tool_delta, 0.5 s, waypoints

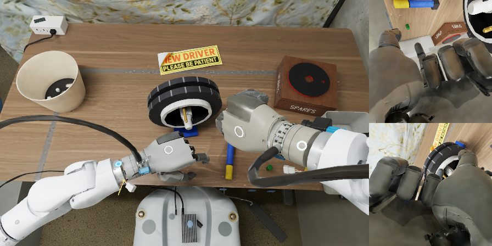R 129 459 226, 29 64 71, 94 -5 -34, 44, tips -40 -147 235, -37 -203 236, -9 -152 134, 12 -153 130, 32 -156 123. L 34 636 153, 42 90 12, 65 -40 65, 31, tips -54 148 228, -54 191 229, -23 155 128, -2 156 126, 18 165 120. Camera 823, 0 91 41, 100 0 0

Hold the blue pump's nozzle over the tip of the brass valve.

R516502490500504500499 L484513542505518531509t499498500i499504501
